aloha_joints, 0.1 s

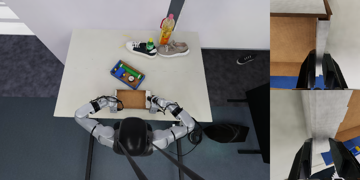R joints -50 -72 51 -18 -40 -31 45, 283 -103 51, 37 33 -87, -2 94 35, 27. L joints -64 72 -75 -22 44 -23 -60, 268 147 21, 34 0 -94, -3 100 -1, 9. Camera 14 4 1000, 33 0 -95, 6 -100 2
[-1.114, 1.265, -1.307, -0.379, 0.773, -0.410, -1.052, 0.11, -0.876, -1.248, 0.887, -0.318, -0.703, -0.545, 0.777, 0.33]

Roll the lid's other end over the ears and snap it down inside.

[-1.114, 1.257, -1.313, -0.379, 0.772, -0.416, -1.061, 0.00, -0.894, -1.262, 0.890, -0.333, -0.653, -0.572, 0.819, 0.33]
